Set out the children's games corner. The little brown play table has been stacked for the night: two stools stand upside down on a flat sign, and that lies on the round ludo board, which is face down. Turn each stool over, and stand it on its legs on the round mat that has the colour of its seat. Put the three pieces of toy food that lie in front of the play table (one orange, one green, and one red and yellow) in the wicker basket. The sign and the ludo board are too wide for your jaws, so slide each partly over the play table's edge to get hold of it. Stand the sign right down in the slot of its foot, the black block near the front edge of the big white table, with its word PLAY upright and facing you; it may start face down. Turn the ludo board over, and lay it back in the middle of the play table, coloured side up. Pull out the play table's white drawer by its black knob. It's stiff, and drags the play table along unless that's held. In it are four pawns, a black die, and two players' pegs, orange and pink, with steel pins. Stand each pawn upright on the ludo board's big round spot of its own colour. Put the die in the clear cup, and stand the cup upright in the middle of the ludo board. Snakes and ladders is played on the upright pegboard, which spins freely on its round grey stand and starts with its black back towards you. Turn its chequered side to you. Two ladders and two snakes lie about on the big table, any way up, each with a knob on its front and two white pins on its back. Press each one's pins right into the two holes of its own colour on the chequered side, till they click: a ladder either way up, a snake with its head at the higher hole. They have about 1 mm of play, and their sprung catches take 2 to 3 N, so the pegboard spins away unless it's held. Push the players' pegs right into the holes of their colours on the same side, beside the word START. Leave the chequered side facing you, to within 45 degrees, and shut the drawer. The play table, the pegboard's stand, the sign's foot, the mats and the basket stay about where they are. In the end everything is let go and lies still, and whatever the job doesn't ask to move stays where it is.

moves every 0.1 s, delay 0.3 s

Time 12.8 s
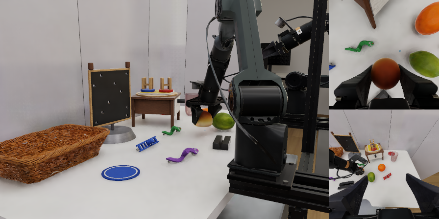C510 R589505537423549540544496590100 L531562509481594529585501552057

L500498501
hold
hold
hold
hold
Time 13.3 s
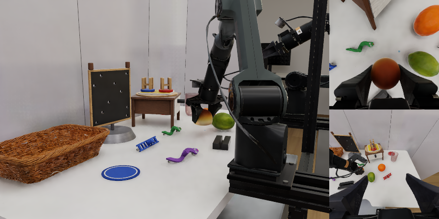C510 R589505537423549540544496590100 L531561510481593530585500552057

L489494492
L478488484
L469485478
L475490483
L476491483
L474490481
L470487478
L476491484
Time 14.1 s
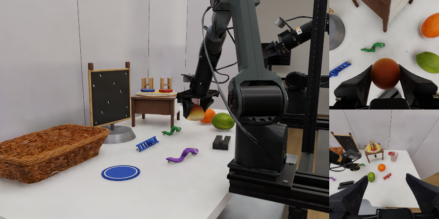C510 R589505537423549540544496590100 L523555504481594530585501553057

L476492484
L473491481500500501500
L470489477
L477492483
L476494482
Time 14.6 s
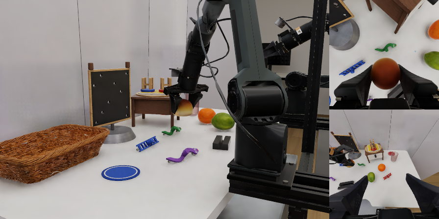C510 R589505537423549540544496590100 L512549497481594530585500553057

L473494479
L470492475
L476495481
L476496480
L474497477498500500500
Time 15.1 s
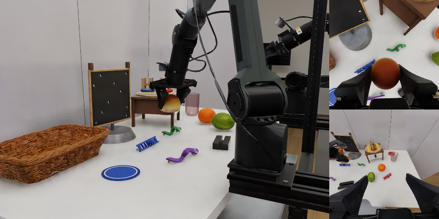C510 R589505537423549540544496590100 L501544489481593531585500553057

L470496474
L477499479
L477500480
L474500478
L469500474499500499500
